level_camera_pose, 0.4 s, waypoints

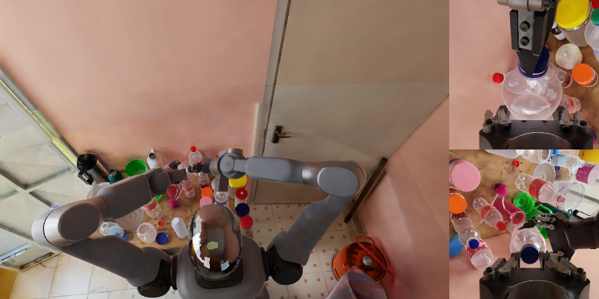R -163 994 566, -61 71 36, -79 -58 -20, 29. L -228 1077 609, 12 79 60, 20 57 -80, 64. Camera 1407, -2 83 56, 100 2 0
R459748392439571536421442480029 L443769402512579560520557420064

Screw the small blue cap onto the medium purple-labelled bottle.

R459749391439571537451430552012 L443769402512579560520557420042
